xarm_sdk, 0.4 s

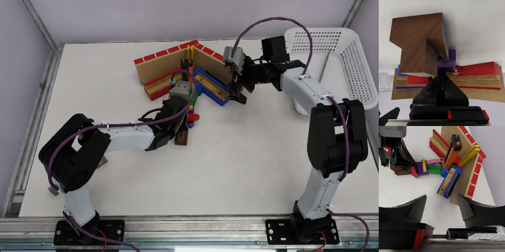R 431 -116 133, 32 79 -53, 95 -25 19, 88. L 370 42 44, 81 -20 -56, 25 97 0, 0. Camera -177 -14 929, 50 3 -87, 0 -100 -3
right.set_servo_cartesian([430.5, -116.0, 132.8, 159.9, -55.7, 91.9])
right.set_gripper_position(844)
left.set_servo_cartesian([370.2, 41.6, 44.3, 179.9, 56.2, 165.6])
left.set_gripper_position(0)

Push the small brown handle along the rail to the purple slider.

right.set_servo_cartesian([433.9, -117.3, 133.9, 159.2, -55.1, 91.6])
right.set_gripper_position(842)
left.set_servo_cartesian([376.4, 36.7, 39.3, 180.2, 57.2, 164.2])
